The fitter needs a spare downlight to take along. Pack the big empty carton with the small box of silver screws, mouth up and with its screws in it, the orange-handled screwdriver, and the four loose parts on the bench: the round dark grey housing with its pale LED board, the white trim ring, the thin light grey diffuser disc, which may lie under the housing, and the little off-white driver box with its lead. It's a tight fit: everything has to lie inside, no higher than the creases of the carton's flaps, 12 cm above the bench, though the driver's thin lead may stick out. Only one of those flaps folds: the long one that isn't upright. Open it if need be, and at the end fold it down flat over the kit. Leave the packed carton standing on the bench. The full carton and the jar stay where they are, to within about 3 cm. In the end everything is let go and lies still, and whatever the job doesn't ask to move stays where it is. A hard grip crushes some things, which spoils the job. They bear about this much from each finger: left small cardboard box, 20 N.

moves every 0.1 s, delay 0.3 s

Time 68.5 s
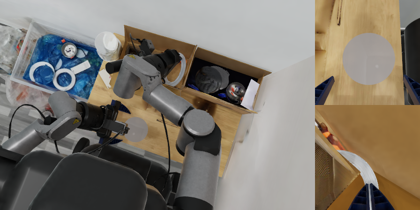C587 R523779304556575536553434553002e525702238 L471795242556581483471499404102e381730213

hold
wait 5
R500500500500500500519
R500500500500500500519
R500500500500500500513
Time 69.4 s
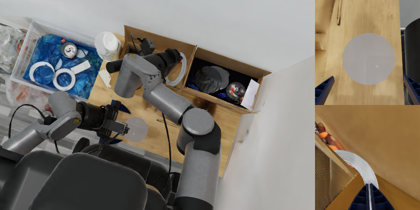C587 R524778305556574536553434553002e524701239 L471795242556581483471499404102e381730213

hold
hold
hold
hold
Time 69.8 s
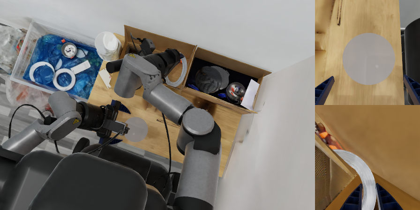C587 R524778305556574536553434553019e524701239 L471795242556581483471499404102e381730213

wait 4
R499500499500500501500e502500499
R495498497500500504500e508501498
R492493495499500508500e516502496
R490487494499500511500e522502494
R490479495501500512500e526502491
R492471497503499513500e530502489
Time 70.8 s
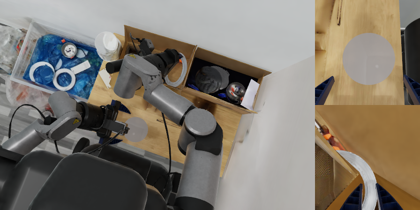C587 R522778305555575536554435553019e526701238 L471795242556581483471499404102e381730213

R497463499506498512500e532501487
R504458500507499511500e531500486
R507456500508499509500e527499486
R510459499508499506500e523499487
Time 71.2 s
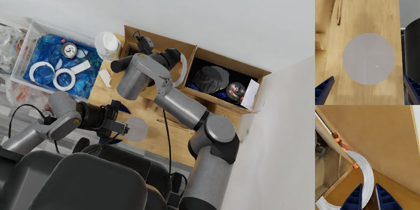C587 R518768303539584539565445553019e537702235 L471795242556581483471499404102e381730213

R510468498506499504500e518499489
R508480499504500502500e511499493
R504492499e505500497
R502498499
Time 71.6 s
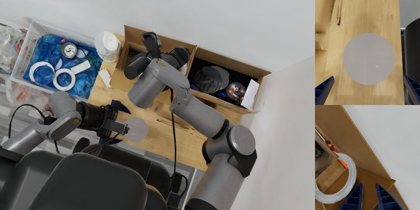C587 R520753303529583547569447550019e546701230 L471795242556581483471499404102e381730213

R502500499
R502500499
hold
hold
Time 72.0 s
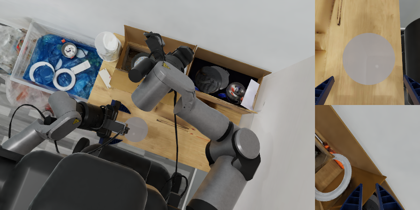C587 R521748303528582550570447548019e549701229 L471795242556581483471499404102e381730213

R499499500501501502500e500502498
R496499499502505508500e499509494
R493498497504510515500e497517488
R493497495506515520500e495524482
R500496493507521524500e493529476
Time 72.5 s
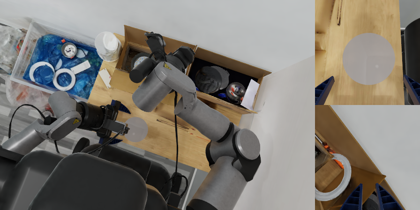C587 R522747302527582550571447547019e549701229 L471795242556581483471499404102e381730213

R511496490508526526500e491531470
R525498486508530526500e490532465
R537501481507533525500e488530463
R546505475506534522500e487526462
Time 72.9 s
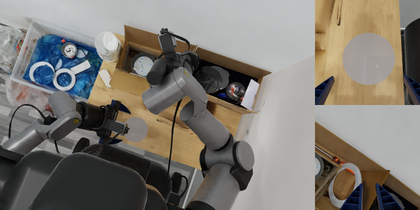C587 R521745301515583553593470521019e547711220 L471795242556581483471499404102e381730213

R549508471505533518500e488522464
R546510469503529514500e488517468
R537509472502522510500e490512475
R522506482501514506500e494507484
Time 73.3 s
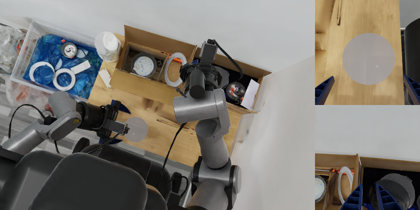C587 R538745293513582555596502473019e543723206 L471795242556581483471499404102e381730213

R508503492501506503500e497503494
hold
hold
R498499502
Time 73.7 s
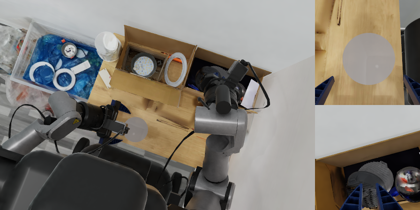C587 R551748284518583553585514448019e540727197 L471795242556581483471499404102e381730213

R498499502
hold
hold
hold
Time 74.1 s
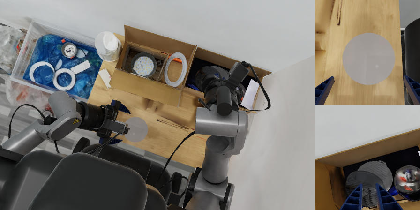C587 R551748283518583553584515447019e540727196 L471795242556581483471499404102e381730213

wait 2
L503503499
L505507499
L506508498
L505505499
L505504499
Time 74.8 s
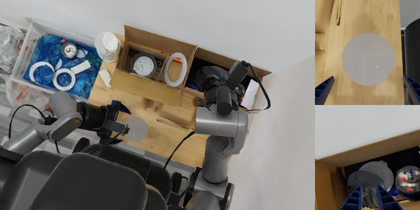C587 R551748284518583553584515448019e540727197 L471796242556581483472499404102e382730212

L505505500
L504506499e501501505
L504505499e501500505
L502505500
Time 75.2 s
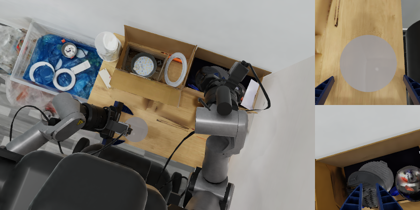C587 R551748284518583553584515448019e540727197 L473799241556581483472499404102e384731212

L502504500
L503502500
L504502499
L505502500
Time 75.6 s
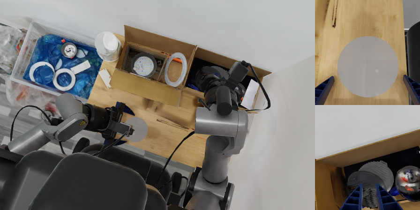C587 R551748284518583553584515448019e540727197 L474801241556581483472499404102e384731213

L505502499
L504502500
L503502500
L503502500
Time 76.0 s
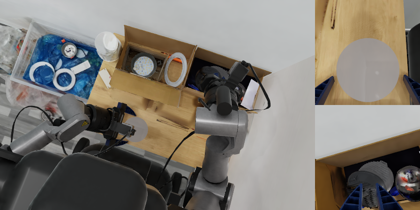C587 R551748284518583553584515448019e540727197 L476802240556581483471499404102e385732213

L505501499
L505501499
L505501499
L503501500
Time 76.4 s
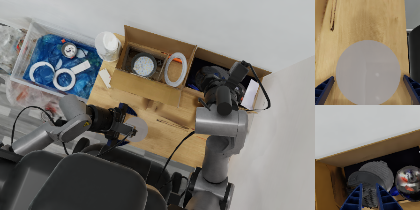C587 R551748284518583553584515448019e540727197 L477802240556581483471499404102e386732213

hold
hold
hold
hold
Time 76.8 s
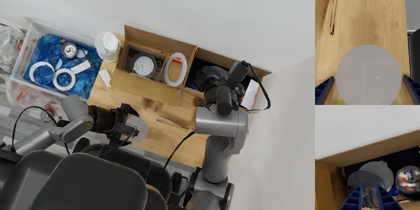C587 R551748284518583553584515448019e540727197 L479803240557581483471499404102e388733213

L500501500500500500479
L499501500500500500479
L499501500501500501485
L499501500501500501485
L499501500500501500486
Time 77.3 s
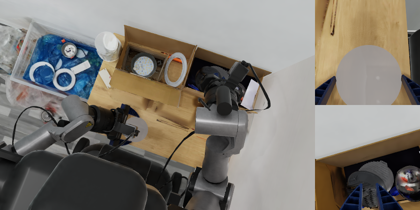C587 R551748284518583553584515448019e540727197 L479803240557581483471499404096e388733213

hold
L498501500
L498501500
hold
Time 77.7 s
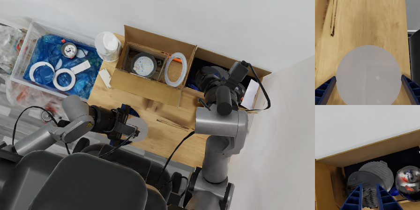C587 R551748284518583553584515448019e540727197 L479802240557581483471500404096e388733213

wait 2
L500498501501502500490e499500503
L504492501502507498490e498499513
L510483501503514496490e498498527
L514474500504520494490e498496540
L513468500506525494490e498492550
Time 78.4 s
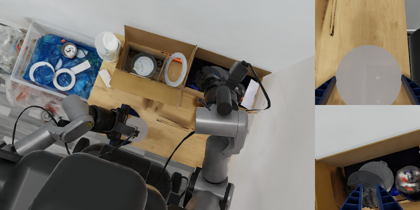C587 R551748284518583553584515448019e540727197 L479802240556581482469500405096e387733216

L507466500507528495490e499486556
L500465500507530495490e500480560
L490466500506531497490e501473560
L483467502506531500490e503467558
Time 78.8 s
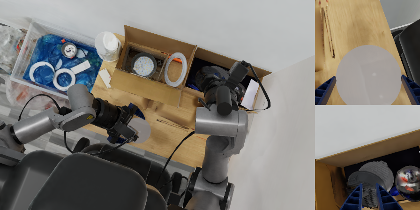C587 R551748284518583553584515448019e540727197 L482794239555579472446507416096e386731228

L479468506506528501490e504463553
L476470508505525502490e503462545
L475473508504521503490e503463537
L479476507503516503490e502467528
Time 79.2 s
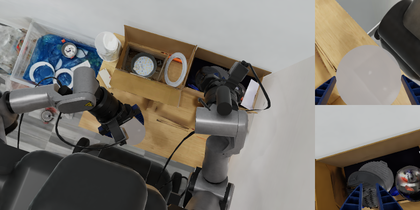C587 R551748284518583553584515448019e540727197 L478781239541580457416515448096e386721252

L483482506502512502490e502474520
L490488503501507501490e501484511
L497494500500503501490e501494505
L500497497
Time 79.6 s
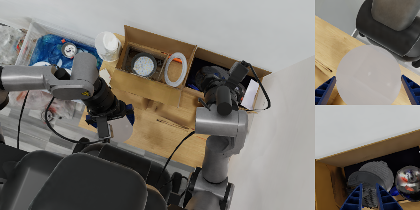C587 R551748284518583553584515448019e540727197 L467770242523584452403513478096e386705268

L501498497
L502498497
L502498497
L502497497
